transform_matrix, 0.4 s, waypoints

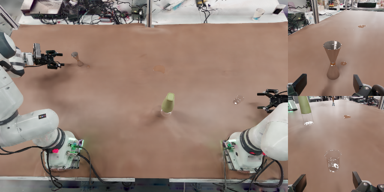R 249 -658 84, 22 83 -51, 97 -26 0, 85. L 552 616 94, 31 -86 -41, -94 -34 0, 85. Camera -162 23 1024, 42 2 -91, 1 -100 -2
right matrix: 0.136 0.965 0.222 0.249 0.494 -0.261 0.830 -0.658 0.859 -0.003 -0.512 0.084; gripper: 0.085
left matrix: 0.143 -0.939 0.313 0.552 -0.383 -0.344 -0.857 0.616 0.913 0.003 -0.409 0.094; gripper: 0.085

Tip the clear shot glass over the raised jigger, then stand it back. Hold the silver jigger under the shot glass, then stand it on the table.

right matrix: 0.142 0.961 0.236 0.253 0.485 -0.275 0.830 -0.658 0.863 -0.003 -0.505 0.085
left matrix: 0.152 -0.936 0.319 0.552 -0.383 -0.353 -0.854 0.615 0.911 0.008 -0.412 0.094
